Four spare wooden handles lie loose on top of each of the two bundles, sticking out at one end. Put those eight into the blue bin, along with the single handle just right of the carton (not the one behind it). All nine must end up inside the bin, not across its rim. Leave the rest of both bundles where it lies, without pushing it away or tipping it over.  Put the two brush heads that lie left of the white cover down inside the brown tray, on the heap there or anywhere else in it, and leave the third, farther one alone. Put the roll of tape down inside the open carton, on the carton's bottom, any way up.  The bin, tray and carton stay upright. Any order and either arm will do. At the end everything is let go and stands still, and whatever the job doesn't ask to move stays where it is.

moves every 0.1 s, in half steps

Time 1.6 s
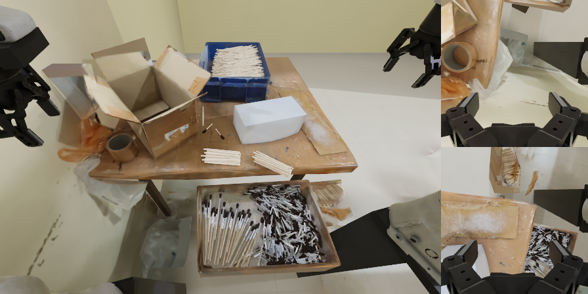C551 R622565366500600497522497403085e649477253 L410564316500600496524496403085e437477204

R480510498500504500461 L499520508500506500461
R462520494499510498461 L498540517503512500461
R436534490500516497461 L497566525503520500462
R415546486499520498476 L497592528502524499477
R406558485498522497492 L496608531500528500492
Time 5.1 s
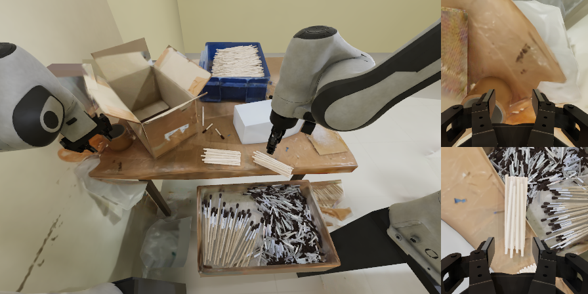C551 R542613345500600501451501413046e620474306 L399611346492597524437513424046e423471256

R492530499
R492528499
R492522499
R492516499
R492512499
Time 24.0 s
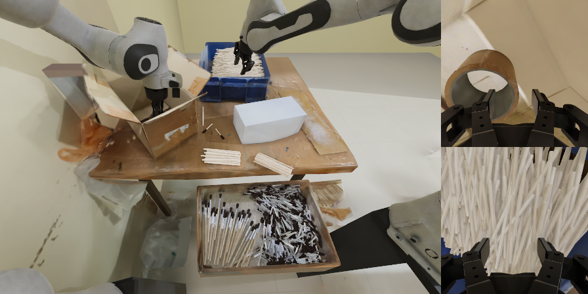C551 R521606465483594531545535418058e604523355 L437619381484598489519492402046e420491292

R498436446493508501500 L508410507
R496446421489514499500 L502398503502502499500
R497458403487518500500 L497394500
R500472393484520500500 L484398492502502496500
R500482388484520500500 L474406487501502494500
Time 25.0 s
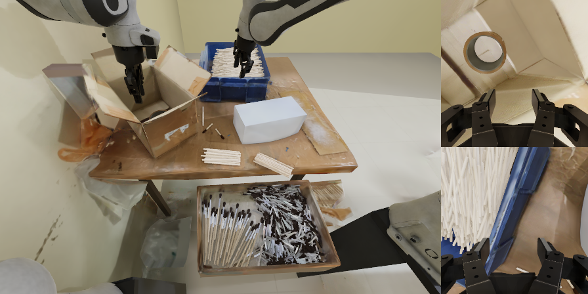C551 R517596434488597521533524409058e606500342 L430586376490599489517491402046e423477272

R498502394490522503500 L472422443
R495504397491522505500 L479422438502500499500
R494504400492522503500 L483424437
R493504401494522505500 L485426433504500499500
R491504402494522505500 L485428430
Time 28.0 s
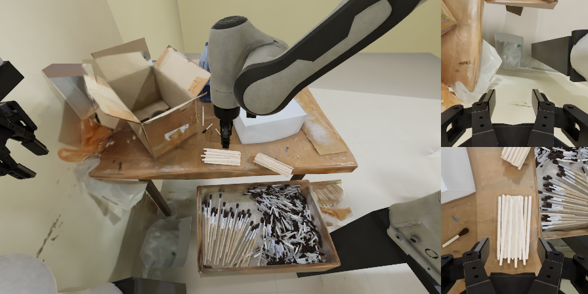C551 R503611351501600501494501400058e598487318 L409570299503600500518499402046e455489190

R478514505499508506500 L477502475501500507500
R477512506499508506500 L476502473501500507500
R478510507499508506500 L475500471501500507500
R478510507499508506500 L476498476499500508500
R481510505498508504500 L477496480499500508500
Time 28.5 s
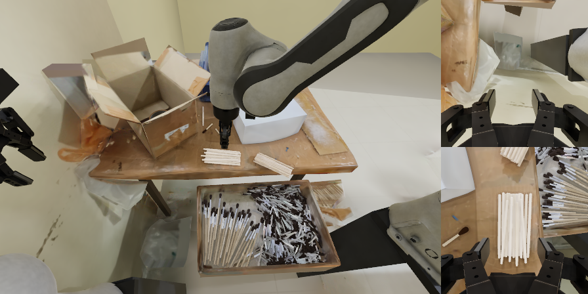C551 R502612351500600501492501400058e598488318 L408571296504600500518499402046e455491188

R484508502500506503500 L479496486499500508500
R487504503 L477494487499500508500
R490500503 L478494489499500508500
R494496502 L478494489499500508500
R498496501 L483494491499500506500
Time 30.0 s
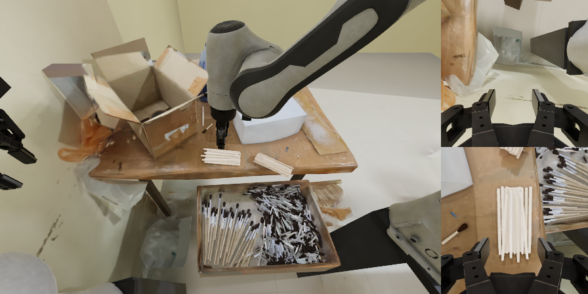C551 R500613352499600500489500401058e596489319 L405570294500600500518500402046e457493187

R503560500
R500574500500498500500
R494560502
R492556503
R489546506505496503500
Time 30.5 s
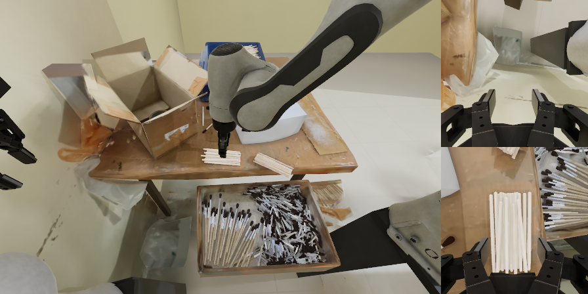C551 R501624350500600498489498401058e592493321 L405570294500600500518500402046e457493187

R487536510505496503500
R487532510505496503500
R486528511505496503500
R486524511505496503500
R485520510505498503500
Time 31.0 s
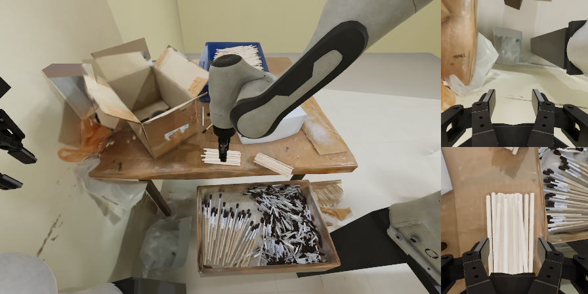C551 R501630350501600497490497401058e590496323 L405570294500600500518500402046e457493187

R485520510505498503500
R485520510508498504500
R486516511508498504500
R487512510505498503500
R486510508505498503500
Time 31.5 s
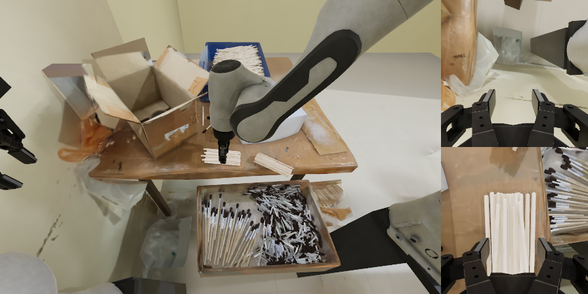C551 R501633350501600498490498401058e589498323 L405570294500600500517500402046e457493187

R486508511505498503500
R486506511505498503500
R487506510505498503500
R487504510505496503500
R487504510505496503500
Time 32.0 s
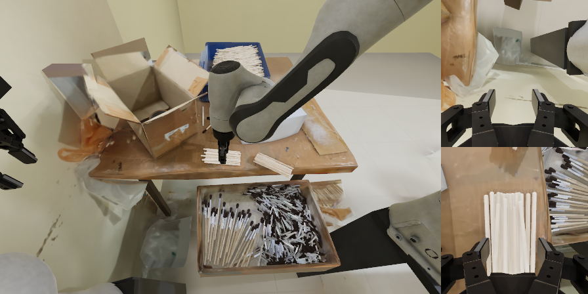C551 R501633351501600498490498401058e589498324 L405570294500600500517500401046e457493187

R487504510505496503500
R488504507505498503500
R492502503
R497502502
hold
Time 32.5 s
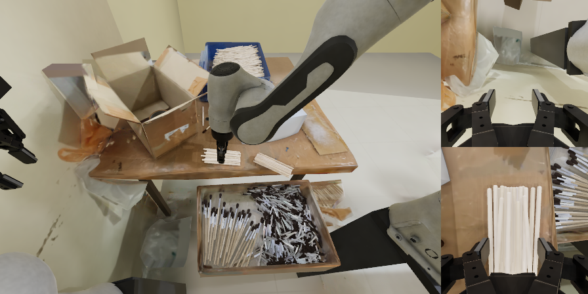C551 R499634352499600500491500400058e588499324 L405570294500600500517500401046e457493187

hold
hold
hold
R502498499500500500464
R502498499500500500464
R502498499500500500464
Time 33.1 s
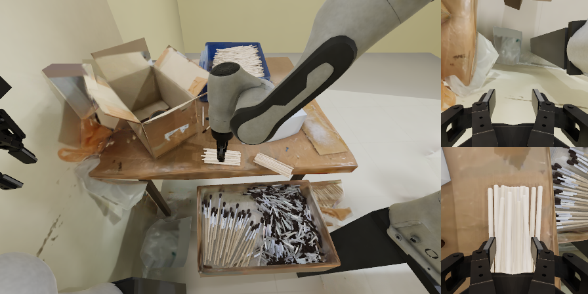C551 R499634352499600500491500400035e588499324 L405570294500600500517500401046e457493187

R502498499500500500479
R503496498500500500494
R506496498
R506496498
R506496498
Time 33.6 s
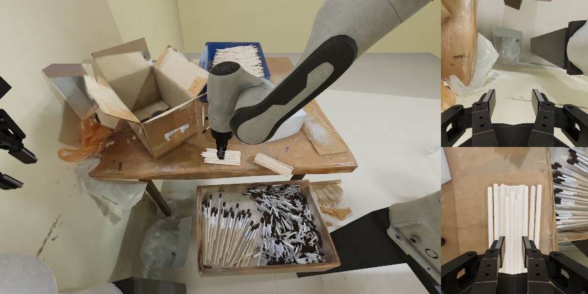C551 R499633352499600501491500400021e588499324 L405570294500600500517500401046e457493187

R506496498
R506496498
R506496498
R506496498
R506496498
R506496498
R506496498
R506496498
R506496498
R503496498
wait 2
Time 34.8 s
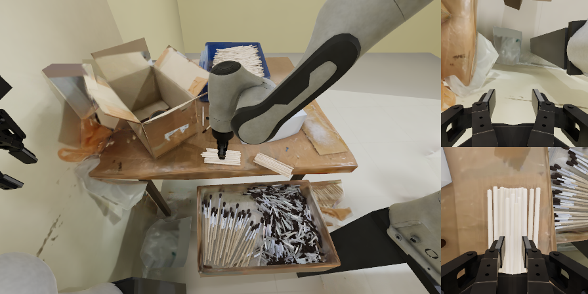C551 R500633351499600501491501400021e589498323 L405570295500600500517500401046e457493187

hold
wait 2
R498486501
R498472501
R500458500
R502448499
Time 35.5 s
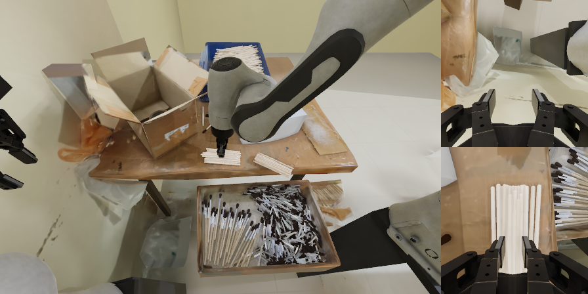C551 R499630352498600502491502400021e590497323 L405570295500600500517500402046e457493187

R506460495
R507474492495500497500
R508488491495502497500
R507498489493502498500
R507500489493502498500
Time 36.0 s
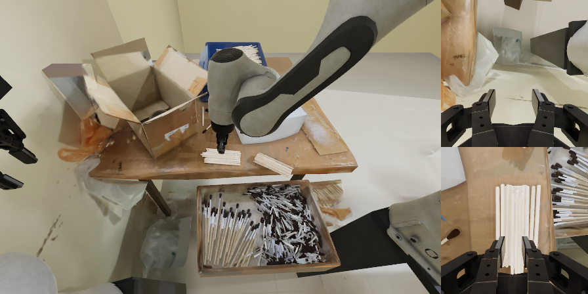C551 R499626353498600503491503400021e591494321 L405570295500600500517500402046e457493187

R505500491493502498500
R502498493495500497500
R500498497
hold
R496496501
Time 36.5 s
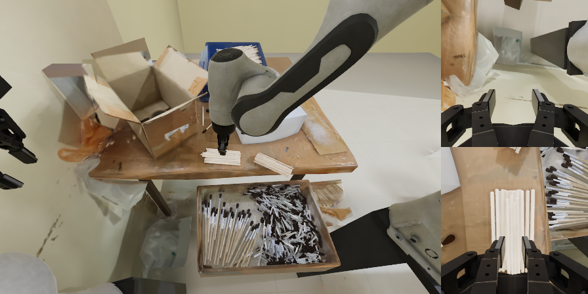C551 R500626351499600500490500401021e592494322 L405570295500600500517500402046e457493187

R494498502
R495498504
R495500504
R497502502
hold
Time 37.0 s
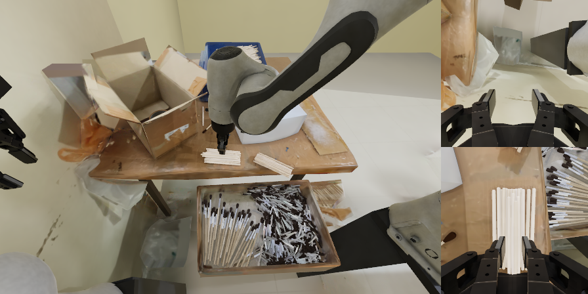C551 R500625351499600500491500400021e592494322 L405570295500600500517500402046e457493187

hold
R498504501
R498516501500500500510
R497528500500500500510
R497532500500500500510
R496536501
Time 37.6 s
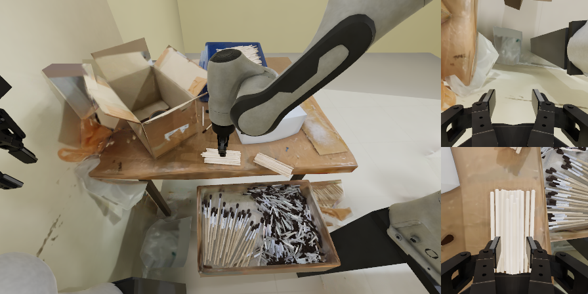C551 R501627351500600500491500400031e591495322 L405570295500600500517500402046e457493187

R492534503
R489532506
R488526507
R487524510
R487524510504500505500
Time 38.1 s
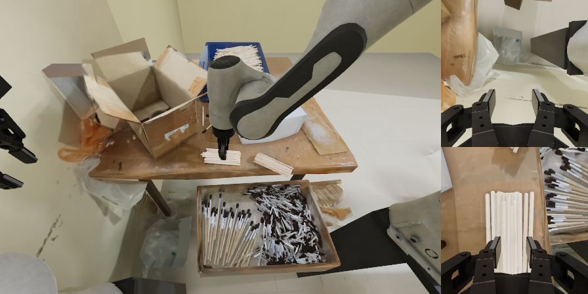C551 R501630350501600498491498400031e590497323 L405570295500600500517500402046e457493187

R487524510504500505500
R487524510504500505500
R489522509504500505500
R490518510505500503500
R490516510505500503500
